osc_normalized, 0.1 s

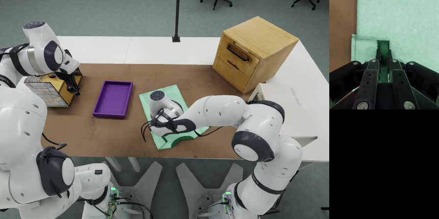R 349 72 20, 0 0 -100, 52 -85 0, 12. L 394 473 340, 0 0 -100, -92 -38 0, 34. Camera -165 16 1008, 56 2 -83, 3 -100 -1

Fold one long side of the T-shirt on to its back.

[-0.004, 0.010, 0.092, 0.004, -0.001, -0.001, 1.00, 0.000, 0.000, 0.000, 0.000, 0.000, 0.000, 0.24]
